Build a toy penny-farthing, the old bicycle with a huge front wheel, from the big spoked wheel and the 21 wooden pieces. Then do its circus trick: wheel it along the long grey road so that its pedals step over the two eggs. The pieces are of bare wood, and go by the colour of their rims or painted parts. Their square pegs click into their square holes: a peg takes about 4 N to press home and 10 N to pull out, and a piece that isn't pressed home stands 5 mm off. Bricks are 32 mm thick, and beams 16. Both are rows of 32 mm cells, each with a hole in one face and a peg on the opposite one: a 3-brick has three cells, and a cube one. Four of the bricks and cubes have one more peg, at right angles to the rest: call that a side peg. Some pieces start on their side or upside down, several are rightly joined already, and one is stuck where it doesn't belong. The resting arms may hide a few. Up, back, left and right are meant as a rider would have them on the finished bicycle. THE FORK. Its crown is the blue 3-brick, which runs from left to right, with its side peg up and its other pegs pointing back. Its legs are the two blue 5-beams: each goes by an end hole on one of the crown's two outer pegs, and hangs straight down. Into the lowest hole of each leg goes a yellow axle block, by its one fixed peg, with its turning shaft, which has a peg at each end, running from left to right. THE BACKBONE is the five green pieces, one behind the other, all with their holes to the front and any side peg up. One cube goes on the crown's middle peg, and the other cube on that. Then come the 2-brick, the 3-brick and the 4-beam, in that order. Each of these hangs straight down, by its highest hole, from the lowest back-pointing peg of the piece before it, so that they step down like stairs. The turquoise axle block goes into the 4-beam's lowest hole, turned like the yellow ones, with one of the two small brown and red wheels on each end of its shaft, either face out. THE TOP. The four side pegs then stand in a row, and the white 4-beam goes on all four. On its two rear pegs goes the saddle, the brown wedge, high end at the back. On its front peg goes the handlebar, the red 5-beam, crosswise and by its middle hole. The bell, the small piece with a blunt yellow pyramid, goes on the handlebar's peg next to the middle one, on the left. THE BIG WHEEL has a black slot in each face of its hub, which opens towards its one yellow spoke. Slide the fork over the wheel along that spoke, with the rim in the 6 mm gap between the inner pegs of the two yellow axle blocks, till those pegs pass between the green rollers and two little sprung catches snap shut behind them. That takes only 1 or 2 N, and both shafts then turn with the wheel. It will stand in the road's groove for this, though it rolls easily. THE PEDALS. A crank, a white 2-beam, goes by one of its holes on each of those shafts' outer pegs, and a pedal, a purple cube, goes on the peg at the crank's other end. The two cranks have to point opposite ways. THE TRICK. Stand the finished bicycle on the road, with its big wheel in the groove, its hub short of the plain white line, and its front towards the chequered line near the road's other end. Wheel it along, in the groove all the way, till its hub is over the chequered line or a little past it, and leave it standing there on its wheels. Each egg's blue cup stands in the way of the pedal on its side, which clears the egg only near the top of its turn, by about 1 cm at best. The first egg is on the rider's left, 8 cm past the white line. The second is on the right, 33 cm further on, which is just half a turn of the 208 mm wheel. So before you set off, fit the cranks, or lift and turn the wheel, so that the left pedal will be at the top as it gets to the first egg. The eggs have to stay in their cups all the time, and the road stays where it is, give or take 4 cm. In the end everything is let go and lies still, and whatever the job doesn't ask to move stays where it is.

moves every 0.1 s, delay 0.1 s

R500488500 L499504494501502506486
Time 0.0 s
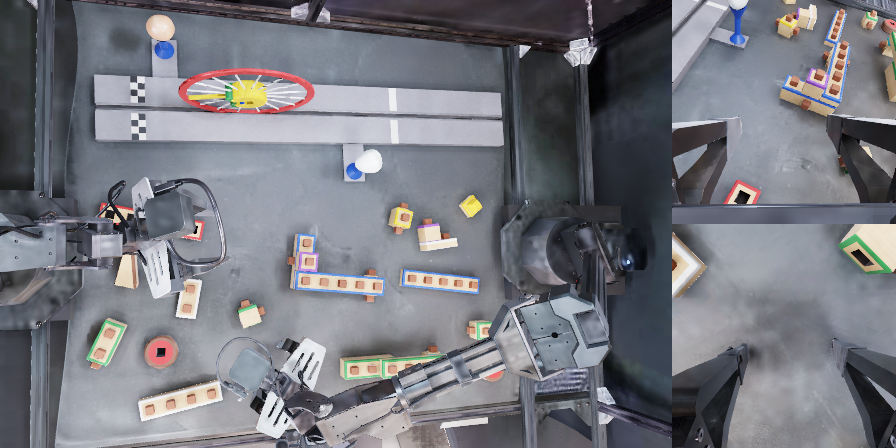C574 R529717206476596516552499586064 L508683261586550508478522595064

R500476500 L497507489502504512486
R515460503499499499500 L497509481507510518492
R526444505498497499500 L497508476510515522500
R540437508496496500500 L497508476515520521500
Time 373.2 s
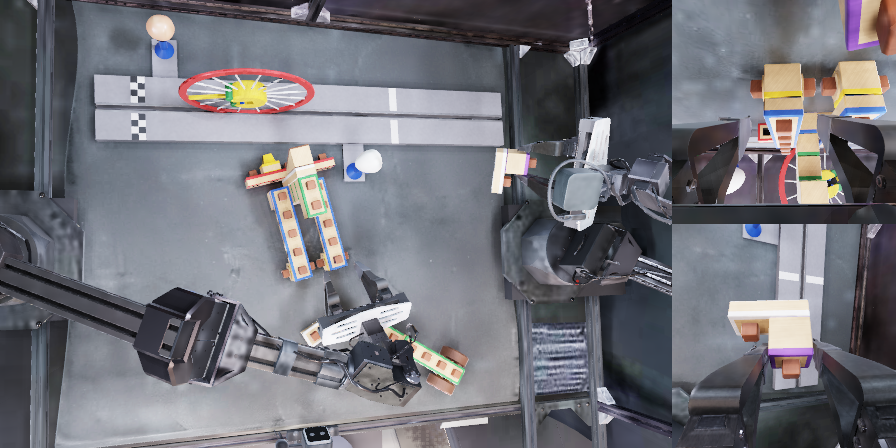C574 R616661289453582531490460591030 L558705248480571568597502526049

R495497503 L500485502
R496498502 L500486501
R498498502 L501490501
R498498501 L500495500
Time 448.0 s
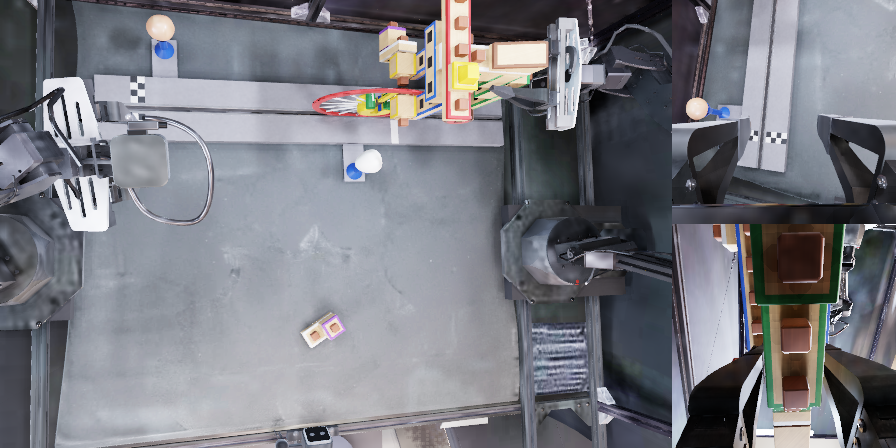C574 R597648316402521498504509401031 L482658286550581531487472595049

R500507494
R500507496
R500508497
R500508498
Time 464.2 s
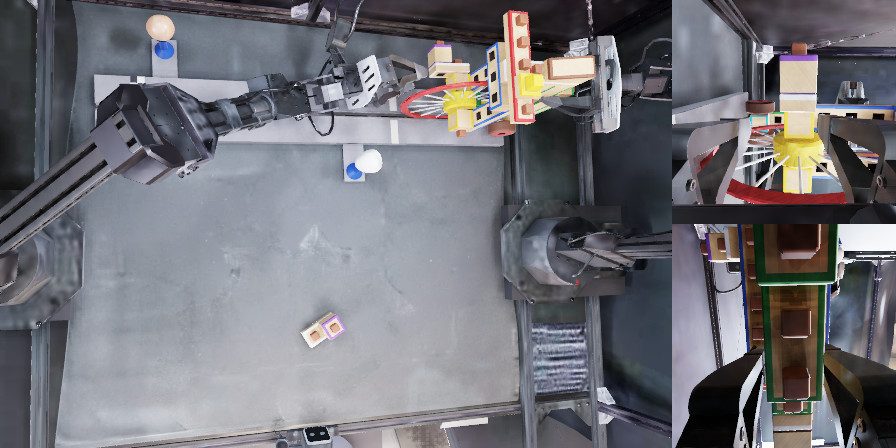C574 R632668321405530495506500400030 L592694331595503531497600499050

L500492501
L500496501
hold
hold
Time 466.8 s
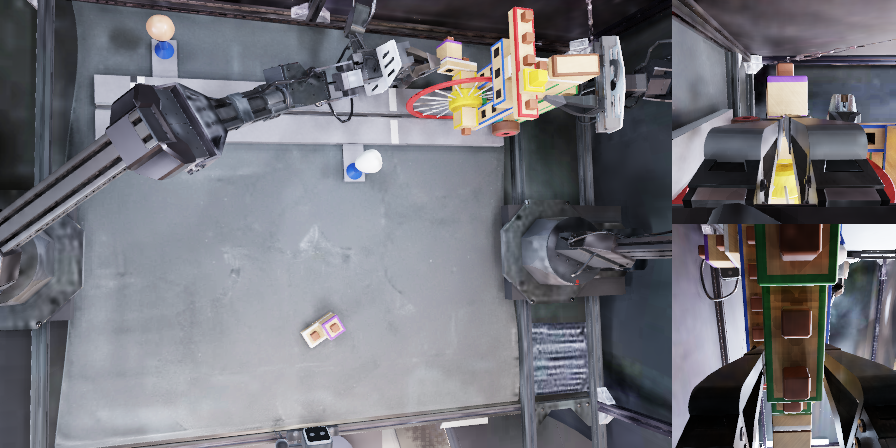C574 R634668322405530497503500400030 L599691338595501532499600500000

R495500497 L503501493
R495501497 L503502493
R495500497 L502501494
R495500497 L502501494
R495500498 L502501495
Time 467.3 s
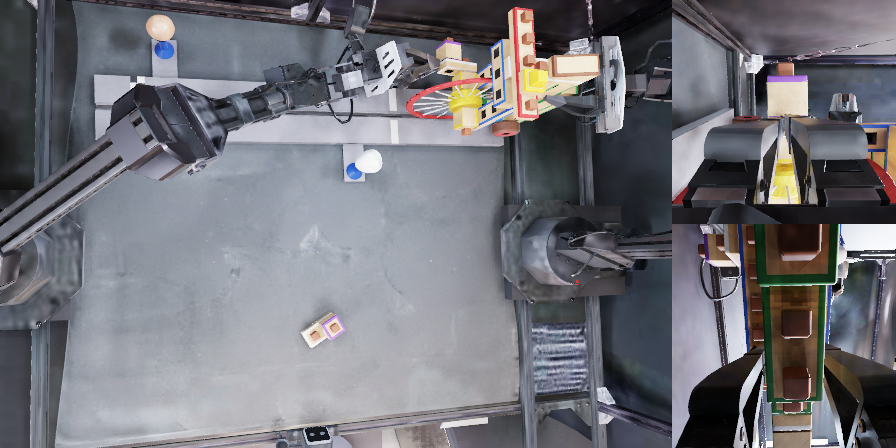C574 R634668322405530497503500400030 L599691337595501532499600500000

R495501498 L502500495
R495500498 L502499496
R495500498 L502500496
R495500498 L502500496
R495500498 L502500496
R495501498 L502499496
R495501498 L502500496
R495500498 L502500496
R495500498 L501500497
R495500498 L501500497
R495500498 L501500497
R495500498 L502499497
R495500498 L502499497500501500540
R495500498 L501500497500501500540
R495501497 L501500498500501500540
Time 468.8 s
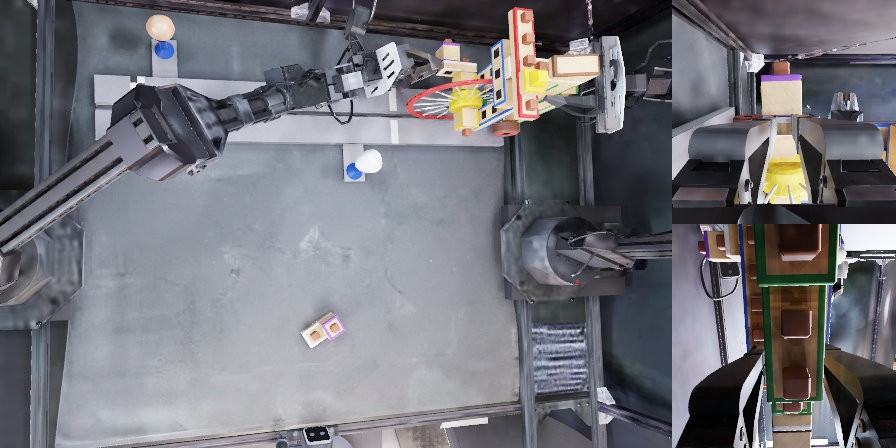C574 R634668322405530497503500400030 L599691337595500532500600500020

R495501497 L501503498500500501534
R495500498 L500501501499500500520
R497500498 L491501521499496500508
L491501521499496500500
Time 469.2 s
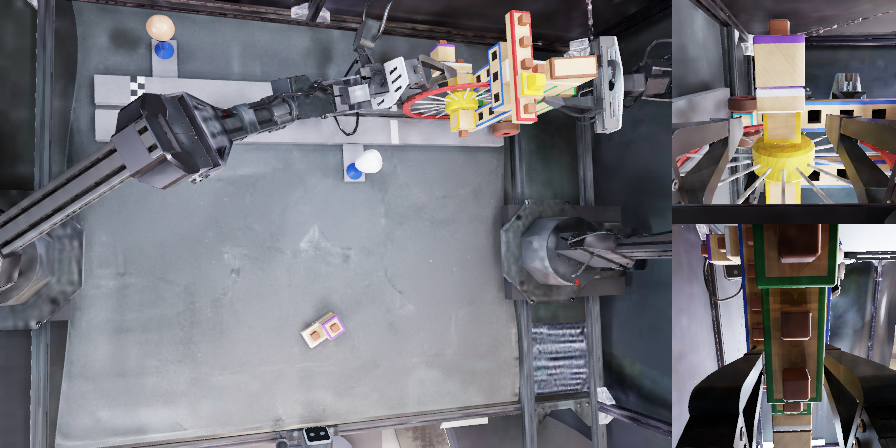C574 R633668321405530495505500400030 L602691330596501528499600501062

L492500519500497500500
L493500517
L494500514
L497499507
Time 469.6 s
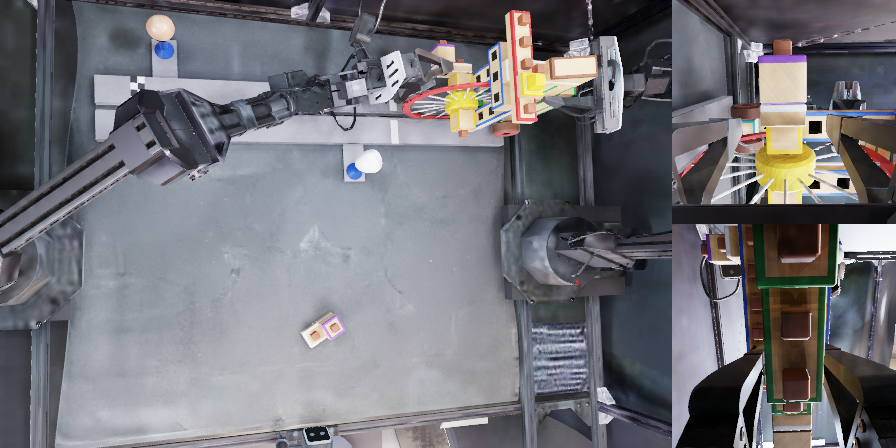C574 R633668321405530495505500400030 L601691334595501530499600500063

L499500502
hold
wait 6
L504501500
L507501501
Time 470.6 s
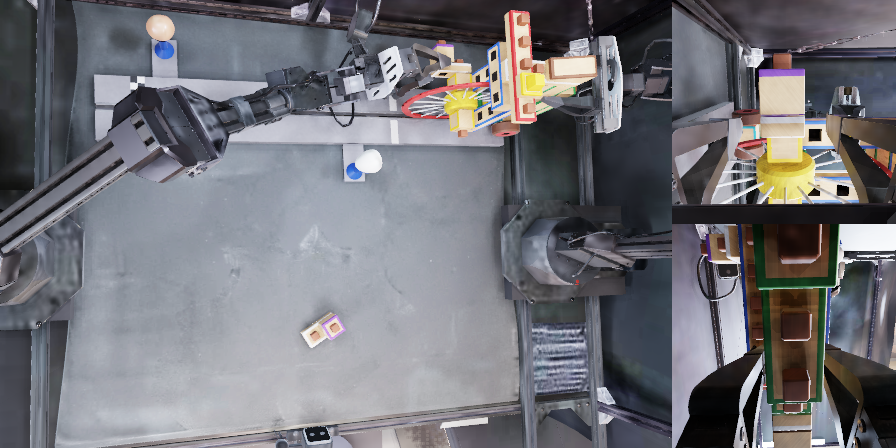C574 R632668321405530495505500400030 L600692335595501530499600500063

L510500501
L510499502
L507499501
L505498500
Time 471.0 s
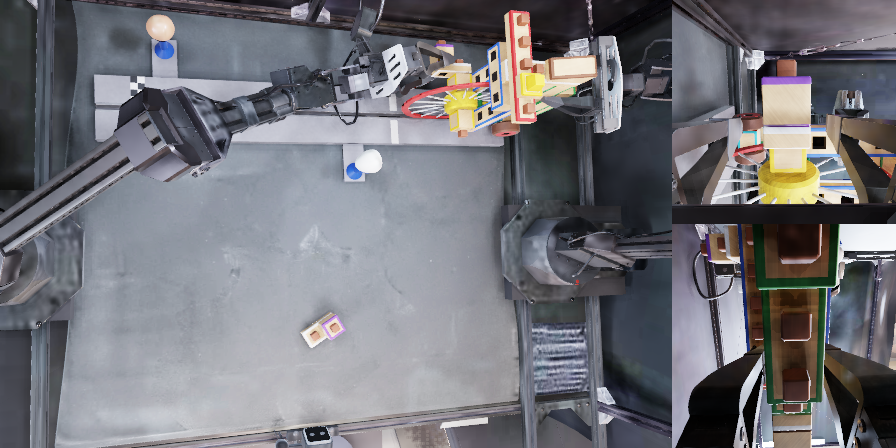C574 R632668321405530495505500400030 L602692336595501531499600500063

L503498499
L502498498
L502498498
L502498498
L502498498500500499460
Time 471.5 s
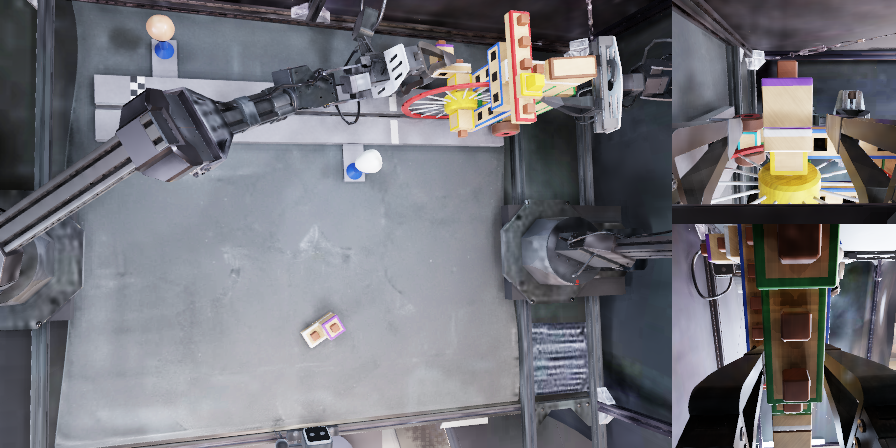C574 R632668321405530495505500400030 L603692337595501531499600500063

L501499499500500499460
L500499499500500500460
L500499500500500500469
L500500500500500500469
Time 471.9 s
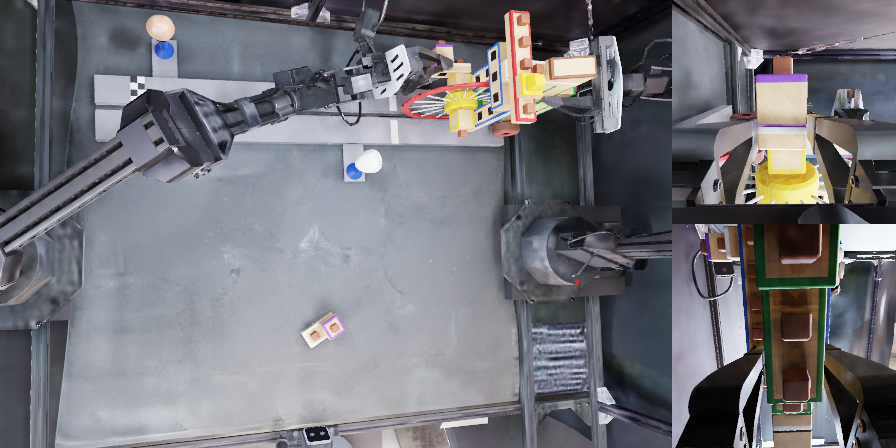C574 R632668321405530495505500400030 L603692336595501531499600500031

L500500500500500500469
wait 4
R501500500500500500517
R501500500500500500517
R500500500500500500514
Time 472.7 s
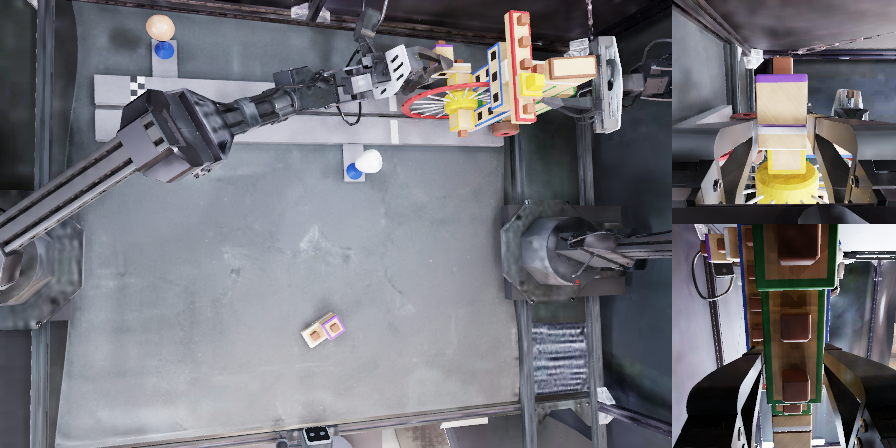C574 R633668321405530494506500400038 L603692336595501531499600500031

R500498501
R505494501501500494500
R512490501501500488500
R516486503502501484500
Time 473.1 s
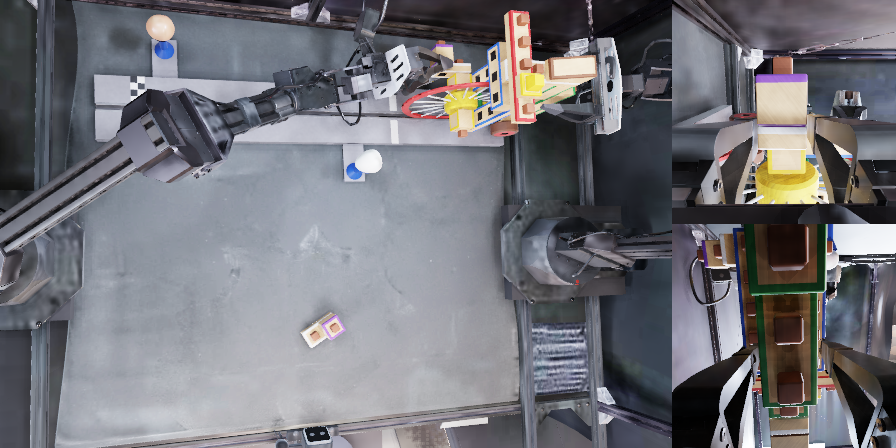C574 R633668320406534493507498400046 L603692336595501531499600500031

R518485504502501483500
R518483504503501482500
R518482505503501482500
R517480504503501482500
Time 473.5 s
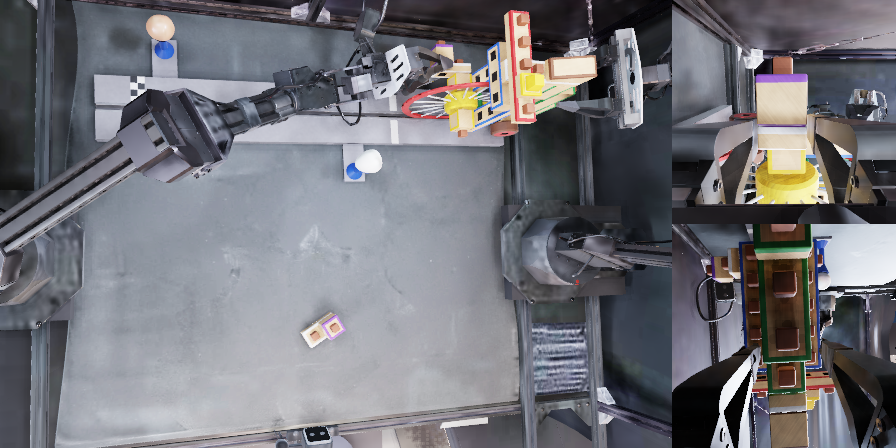C574 R638664321415552493507498400046 L603692336595501531499600500031

R516480503503501482500
R515480502503500482500
R515480503503500482500
R508474499505499487500
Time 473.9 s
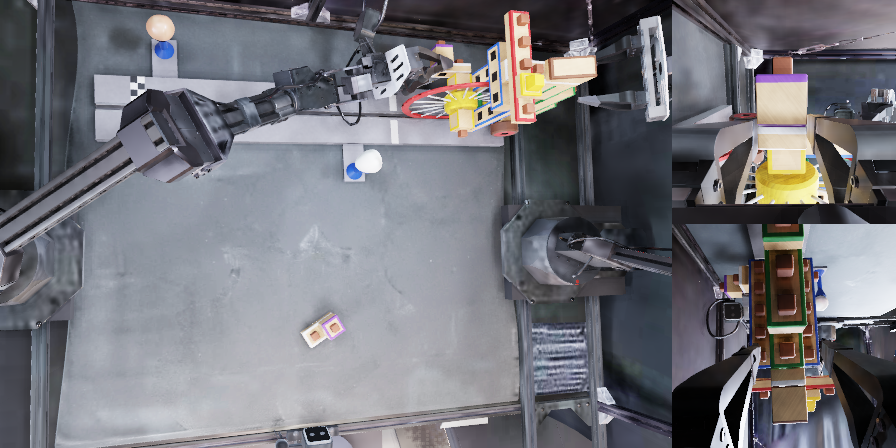C574 R643659321427568494507498400046 L603692336595501531499600500031

R502469495508497492500
R496457497518491491500
R491447501526486488505
R484443500531481487505
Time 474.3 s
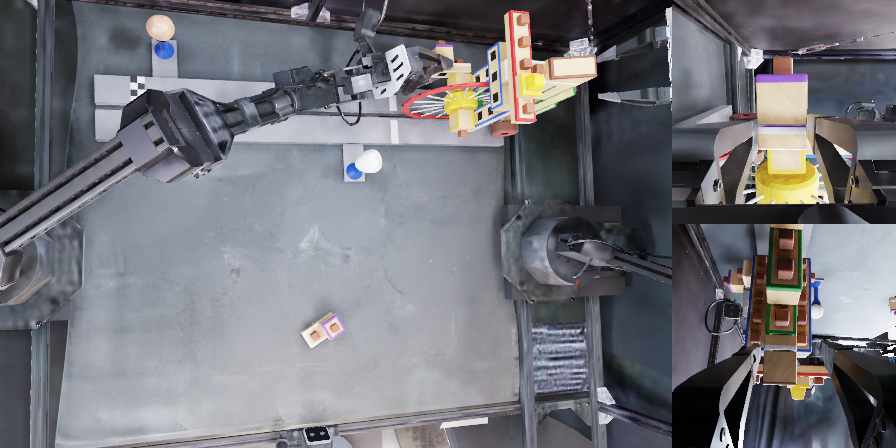C574 R644649320436577498514509401047 L603692336595501531499600500031

R479442497532479487500
R471453487529474489500
R463462478526470490500
R457476469520467492500
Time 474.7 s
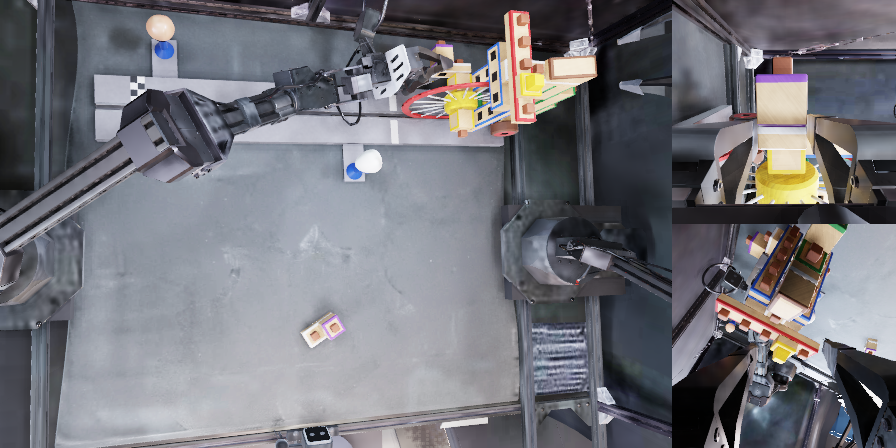C574 R635632317445583509544538418050 L603692336595501531499600500031

R454486463516465493500
R455492461513463494500
R456493462513462495500
R457494463512462497500
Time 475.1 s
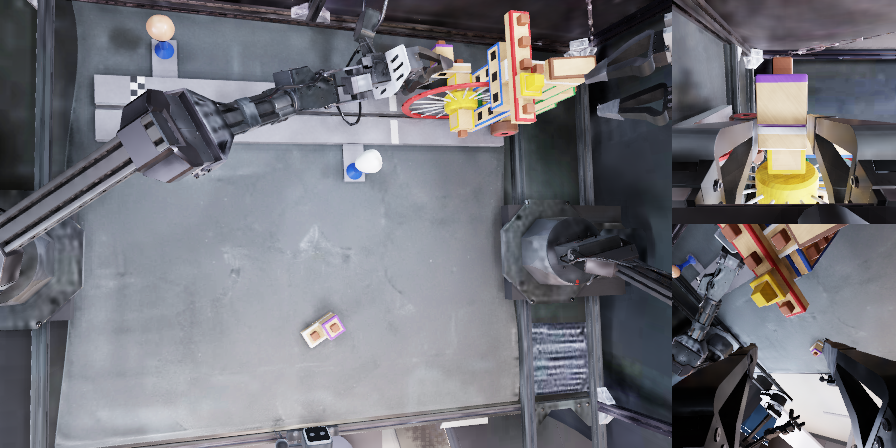C574 R619629303450586498577544454050 L603692336595501531499600500031

R457494463511462497500
R455495464510462498500
R454495464510462499500
R453495463511462500500
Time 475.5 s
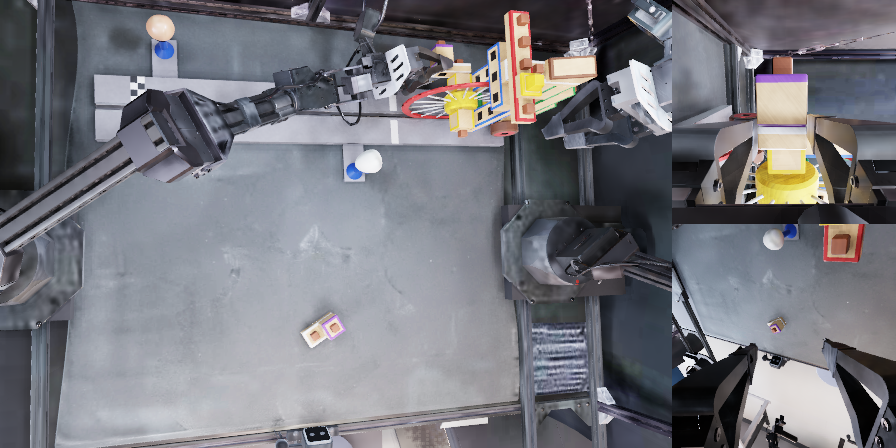C574 R604629288457589485590544501050 L603692336595501531499600500031

R453495462511463500500
R451495458511463502500
R451495455511463503500
R452495451512463504500
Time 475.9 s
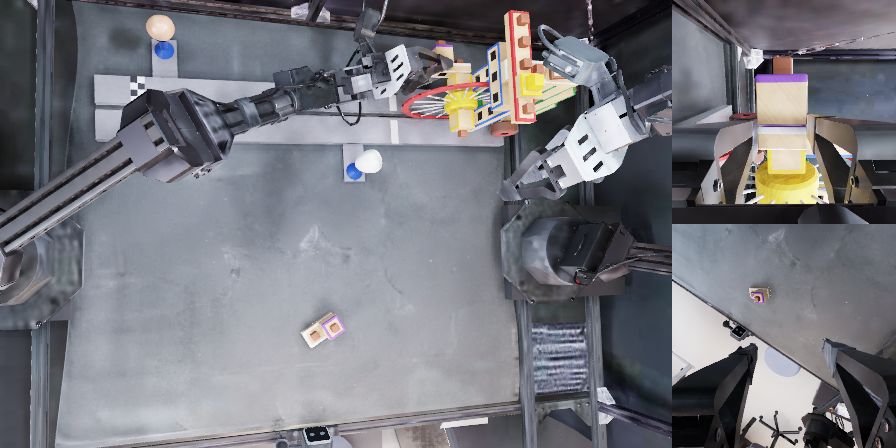C574 R588629272468592476578540547050 L603692336595501531499600500031

R453495448512463505500
R453493446512465507500
R453493445511467508500
R454492445510469510500
